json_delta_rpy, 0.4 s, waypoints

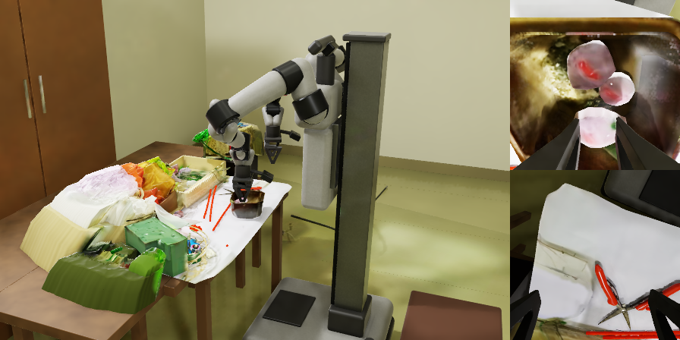R 249 -250 137, 0 0 -100, -36 93 0, 89. L 268 12 59, 1 0 -100, -27 96 0, 27. Camera -436 1681 831, 34 -87 -34, -93 -37 0

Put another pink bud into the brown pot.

{"right": {"position": {"x": 0.0, "y": 0.1, "z": 0.0}, "rotation": {"roll": 0.1, "pitch": 0.0, "yaw": 0.0}, "grip": 1.00}, "left": {"position": {"x": -2.3, "y": -2.1, "z": -15.8}, "rotation": {"roll": -0.2, "pitch": 0.2, "yaw": 0.0}, "grip": 0.50}}
